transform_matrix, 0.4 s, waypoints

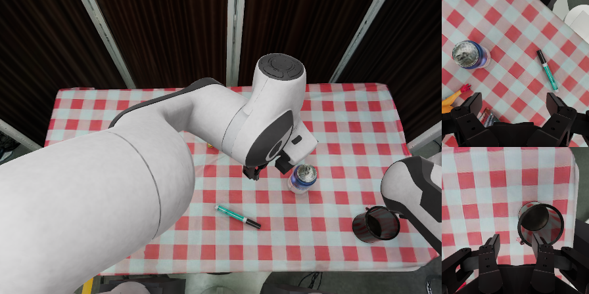R 301 -412 168, 0 2 -100, -100 -1 0, 44. L 356 -97 213, -13 -8 -99, -68 74 3, 85. Camera 108 -2 899, 39 3 -92, 5 -100 -1
right matrix: 0.010 -1.000 0.002 0.301 -1.000 -0.010 0.022 -0.412 -0.022 -0.002 -1.000 0.168; gripper: 0.044
left matrix: -0.726 -0.676 -0.130 0.356 -0.672 0.737 -0.077 -0.097 0.148 0.031 -0.989 0.213; gripper: 0.085

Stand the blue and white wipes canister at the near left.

right matrix: -0.010 -1.000 0.002 0.292 -1.000 0.010 -0.005 -0.414 0.005 -0.002 -1.000 0.178
left matrix: -0.812 -0.560 -0.167 0.367 -0.552 0.828 -0.093 -0.164 0.191 0.017 -0.982 0.192
